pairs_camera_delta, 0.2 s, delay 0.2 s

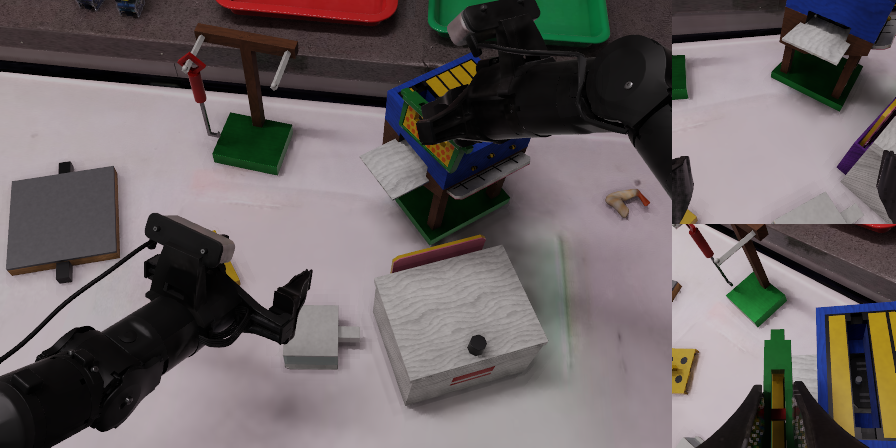R 100 -112 651, -54 -9 84, 80 -35 48, 15. L -76 41 671, 49 -37 79, 86 34 -37, 99. Camera 752, 0 -51 -86

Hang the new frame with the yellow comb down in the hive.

R: position x=+23 y=-66 z=+11 rotation rx=+14.2 ry=+9.0 rz=+0.9 grip=-15 | L: position x=-72 y=+19 z=+38 rotation rx=-6.1 ry=-8.9 rz=-6.6 grip=+1
